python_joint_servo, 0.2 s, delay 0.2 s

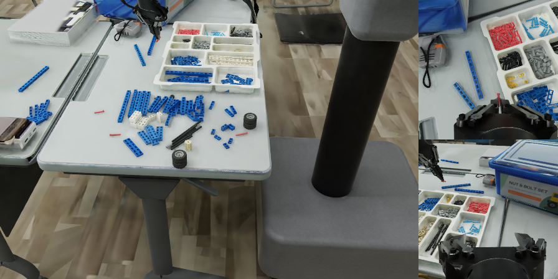R joints -125 68 70 136 31 -27 -25, 290 -334 122, 78 19 -60, 23 -97 -1, 88. L joints 153 78 -102 -65 -40 20 53, 540 -98 70, -5 -39 -92, -95 29 -7, 3. Camera 326 934 568, 5 -77 -64, -100 -7 0
right.servo_j([-2.182, 1.183, 1.220, 2.365, 0.534, -0.470, -0.433])
right.gripper.move(0.088)
left.servo_j([2.676, 1.357, -1.774, -1.127, -0.706, 0.347, 0.923])
left.gripper.move(0.003)

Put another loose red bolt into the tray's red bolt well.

left.servo_j([2.724, 1.372, -1.810, -1.249, -0.909, 0.541, 0.650])
left.gripper.move(0.000)
